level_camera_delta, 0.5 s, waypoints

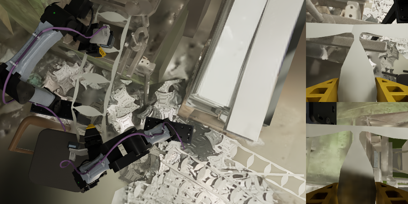R -243 1150 93, -26 31 92, 5 -94 33, 35. L -178 1023 383, 56 81 -18, -24 -5 -97, 36. Camera 1969, 0 98 17, 100 0 0

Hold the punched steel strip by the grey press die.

R491496467460501510465 L498499498511499498464
